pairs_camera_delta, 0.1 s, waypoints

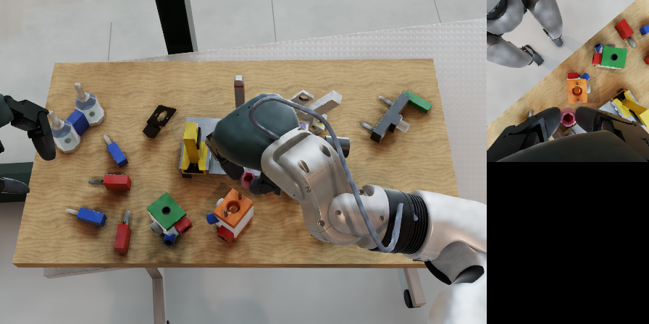R 4 21 633, -11 59 80, -76 -57 31, 13, tips -25 69 122, -23 89 119, -53 37 50. L -239 9 629, 60 64 48, 38 -76 53, 41, tips 20 56 120, 22 104 118, 49 35 46. Camera 803, -3 -46 -89

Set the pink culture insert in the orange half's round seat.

R: position x=-13 y=+2 z=+3 rotation rx=-1.2 ry=-3.0 rz=-6.7 grip=-13 index index_x=+0 index_y=+0 index_z=+0 | L: position x=+0 y=-1 z=+0 rotation rx=+0.0 ry=+0.0 rz=-0.2 grip=+5 thumb thumb_x=+0 thumb_y=+1 thumb_z=+0 index index_x=+0 index_y=-1 index_z=+0
